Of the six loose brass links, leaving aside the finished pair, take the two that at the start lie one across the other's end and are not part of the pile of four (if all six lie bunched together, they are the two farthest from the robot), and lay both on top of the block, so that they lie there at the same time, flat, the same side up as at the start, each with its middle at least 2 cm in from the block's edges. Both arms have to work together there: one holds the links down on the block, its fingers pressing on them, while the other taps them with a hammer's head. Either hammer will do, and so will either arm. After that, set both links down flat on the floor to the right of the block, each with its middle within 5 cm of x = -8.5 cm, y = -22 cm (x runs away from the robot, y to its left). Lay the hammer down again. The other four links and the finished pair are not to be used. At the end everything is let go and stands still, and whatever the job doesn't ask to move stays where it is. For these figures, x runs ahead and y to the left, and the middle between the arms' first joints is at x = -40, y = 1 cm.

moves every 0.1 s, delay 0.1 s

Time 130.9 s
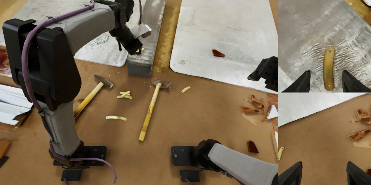C567 R601591298521594528582499443054 L495614354536589527555502417039

L509480508506504494500
L508483508505504494500
L508486507504504495500
L508490506503504495500
L507493505503503496500
L506496504502503497500
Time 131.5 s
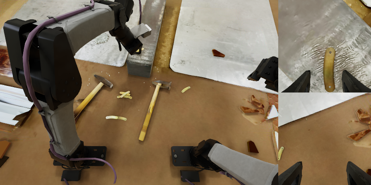C567 R601591298521594528582499443054 L496614354537589526555502416039

L505500503501503497500
L505503502499503498500
L505503502500503498500
L505502502500503498500
L504503500500503498500
L504502500500503498500
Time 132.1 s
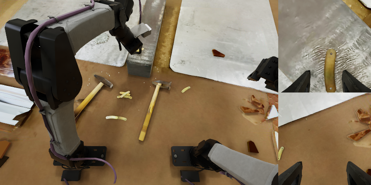C567 R601591298521594528582499443054 L496614355538589526555501416039

L504503500500503498500
L504503500500503498500
L504503500500503498500
L504503500500503498500
L504503500500503498461
L504503500500503498461
L503503498499503499483
L503503498499503499489
L503503498499503499489
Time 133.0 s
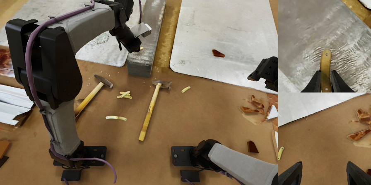C567 R601591298521594528582499443054 L496614355538588527554502416012

L503503498499503499489
L506476504506503495490
L509449510512503491490
L510443508513503491490
L510436507515503490490
L516430503516503490490
L522424499517504489490
L533423492518504489490
L543426486517504488490
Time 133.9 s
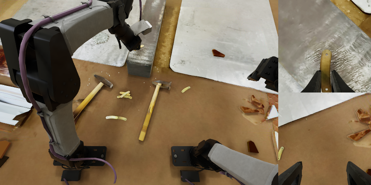C567 R601591298521594528582499443054 L497609355540587529554503416012

L555434479515504488490
L562439477515503488490
L567447474513502488490
L571452473512501487490
L573460474510499486490
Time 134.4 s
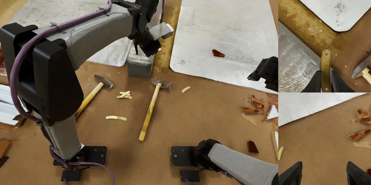C567 R601591298521594528582499443054 L519605343545584529548505412012

L572467475509498486490
L569480479507496487490
L566495482504495489490
L558513488502495491490
L552520492501494493490
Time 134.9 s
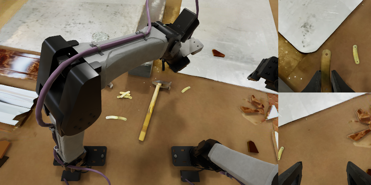C567 R601591298521594528582499443054 L544611328548583528547503412012

L545513499502495492490
L541505503503495491490
L535493509505496490490
L532487512505497490490
L527480514506498490490
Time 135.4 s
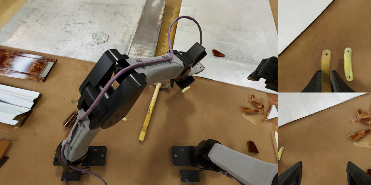C567 R601591298521594528582499443054 L553634321541588523551499414012

L525477514506499490490
L522474511506500490490
L522471510506501490490
L521471509506501490490
L520473509506500491490
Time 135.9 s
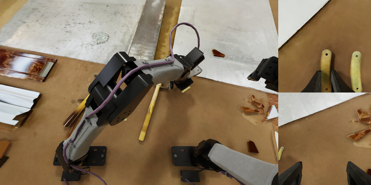C567 R601591298521594528582499443054 L554640322539589523552499415012

L518477508506500492490
L516481506505500493490
L514485505504501494490
L511490503503501495490
L508496500502501497490
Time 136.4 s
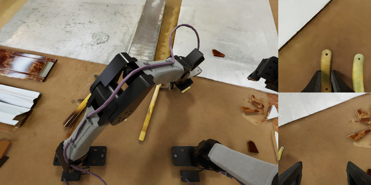C567 R601591298521594528582499443054 L554641323539589524553500415012

L504501498501501499490
L504501498
L504500498
L504500498
L504501498
L504500498
L504500498
L504500498
L504500498
L511488500502501496514
L518475502505502492511
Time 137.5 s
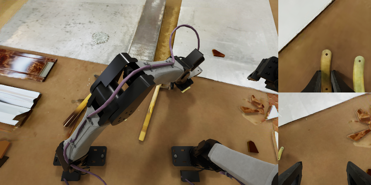C567 R601591298521594528582499443054 L555641323539589525553501415013

L521459504507502490508
L523444506508502487500
L521434506509502486500
L519425506509502485500
L512415502509501485500
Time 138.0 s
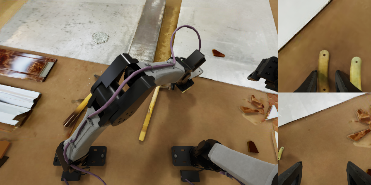C567 R601591298521594528582499443054 L556640322539588526552501415022

L507407497509501485500
L499411493508501487500
L496418490506501489500
L493431488504502492500
L491440486503502493500
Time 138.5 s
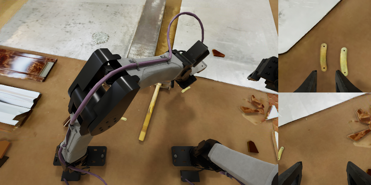C567 R601591298521594528582499443054 L552626319542586528552502415022

L491445487503501494500
L492445489504501493500
L501446495505501491500
L506449498506501490500
L510452501506501489500
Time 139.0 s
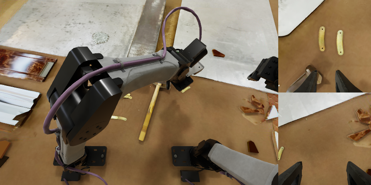C567 R601591298521594528582499443054 L545622314539589525552501415022

L511454502506501490500
L511453502506501489500
L512452503506501489500
L512454503506501489500
L511462503505501491500
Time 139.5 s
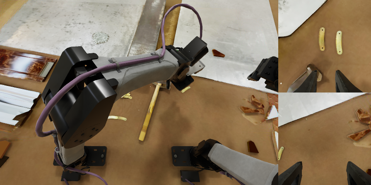C567 R601591298521594528582499443054 L545618314540588526552501415022

L509474503504501493500
L507487502502501496500
L503498501
L502501500
L501502501
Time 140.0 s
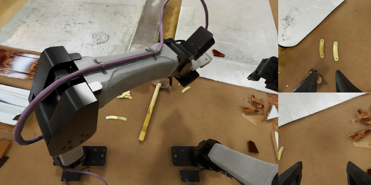C567 R601591298521594528582499443054 L547610315546583530552501415022

L501502501
L501502501
L500502501
L500503501
L500503500
L499503500
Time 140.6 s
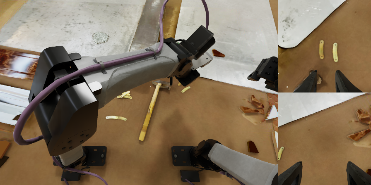C567 R601591298521594528582499443054 L548609315547583530552501414022

L499504500
L499504500
L499504500
L499503500
L499503500
L499503500
L499503500
L499503500
L500503499
L500503499
L500503500
L499503500
L499503500
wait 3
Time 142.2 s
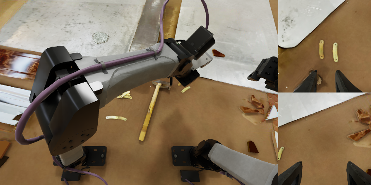C567 R601591298521594528582499443054 L548610315547583530552501414022

done
